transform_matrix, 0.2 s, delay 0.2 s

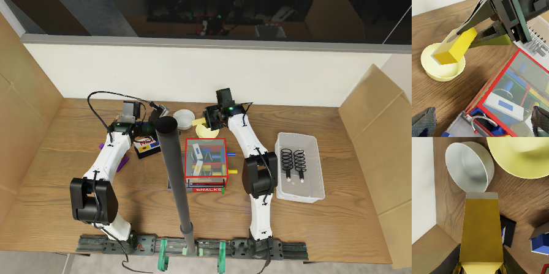R 498 -20 192, 37 57 -74, -75 -28 -59, 25. L 402 98 254, 38 -79 -48, -73 -57 38, 75. Camera -112 -36 1008, 54 0 -84, 3 -100 2
right matrix: 0.542 -0.754 0.370 0.498 -0.775 -0.279 0.567 -0.020 -0.324 -0.594 -0.736 0.192; gripper: 0.025
left matrix: 0.574 -0.728 0.375 0.402 -0.210 -0.574 -0.791 0.098 0.792 0.375 -0.483 0.254; gripper: 0.075

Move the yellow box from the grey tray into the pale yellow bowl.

right matrix: 0.377 -0.879 0.291 0.535 -0.880 -0.242 0.410 -0.047 -0.290 -0.410 -0.865 0.119; gripper: 0.000
left matrix: 0.594 -0.523 0.611 0.385 -0.108 -0.805 -0.584 0.128 0.797 0.281 -0.535 0.216; gripper: 0.071
